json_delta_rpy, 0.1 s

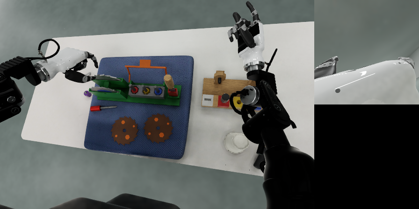R 637 -220 274, 59 40 70, 80 -35 -48, 96, tips -34 81 226, -22 195 195, -40 120 159, -60 125 150, -80 130 142. L 444 219 226, 1 -50 -86, 100 -7 5, 31, tips 36 122 223, 31 169 208, 41 123 159, 61 128 151, 82 135 145. Camera 228 -136 745, 22 23 -95, 14 -97 -20

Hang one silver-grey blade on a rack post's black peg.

{"left": {"position": {"x": -4.2, "y": 4.0, "z": -2.5}, "rotation": {"roll": 0.0, "pitch": 0.4, "yaw": 0.7}, "grip": 0.31}}
